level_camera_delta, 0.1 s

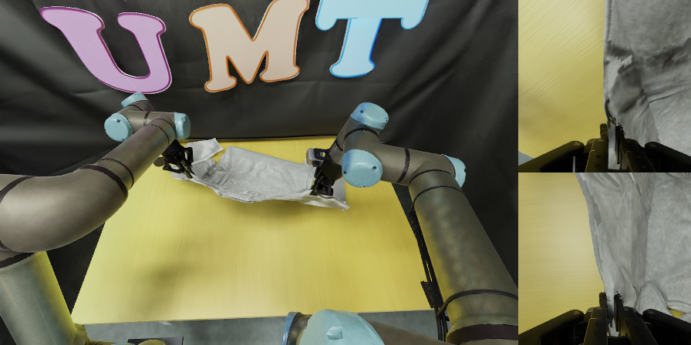R 184 660 433, -23 97 0, 3 1 100, 9. L -253 739 558, 48 82 -33, 57 0 82, 9. Camera 901, 1 79 61, 100 -1 0

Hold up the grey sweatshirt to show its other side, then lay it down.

R506460551500499502491 L500466521497484495491
